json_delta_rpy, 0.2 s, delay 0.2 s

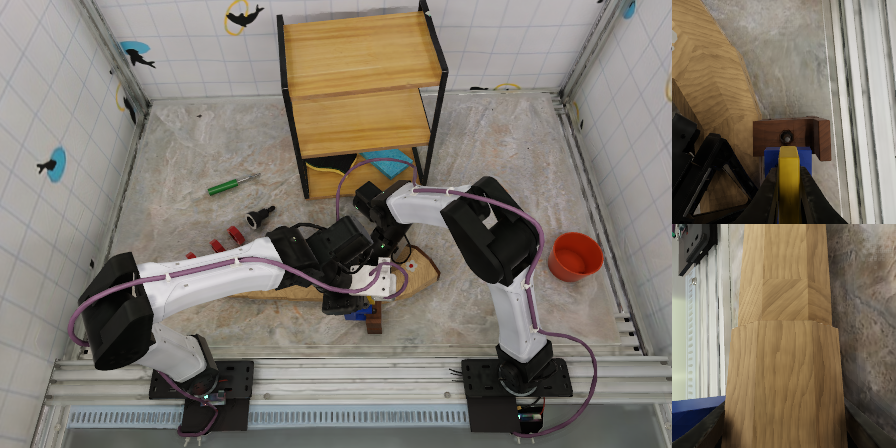R 179 13 37, -55 55 -63, 71 -7 -70, 53. L 124 -14 120, -3 -47 -88, -100 8 -1, 11. Camera -179 5 951, 49 3 -87, 0 -100 -4

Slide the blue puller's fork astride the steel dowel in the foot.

{"right": {"grip": 0.43}, "left": {"position": {"x": -0.9, "y": -4.5, "z": 0.7}, "rotation": {"roll": -0.4, "pitch": -0.1, "yaw": 0.2}, "grip": 0.00}}
